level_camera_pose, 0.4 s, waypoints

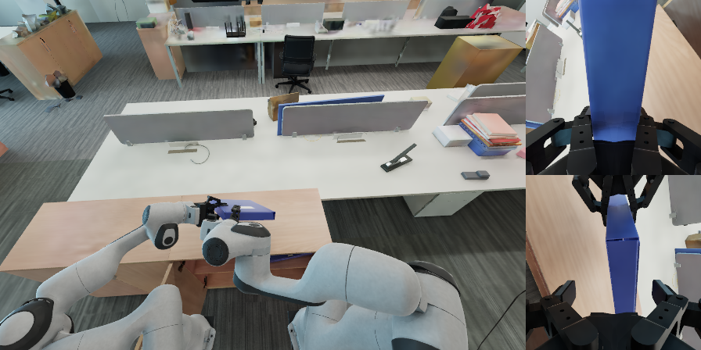R -120 770 378, 1 78 62, 17 -62 77, 85. L -199 868 489, 74 56 38, -10 64 -76, 35. Camera 1558, -1 78 62, 100 2 0
R470693344501578562517438577085 L450717372574556538490564424035

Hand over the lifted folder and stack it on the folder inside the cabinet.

R468693347497577564511437577085 L450717372574556538490564424000
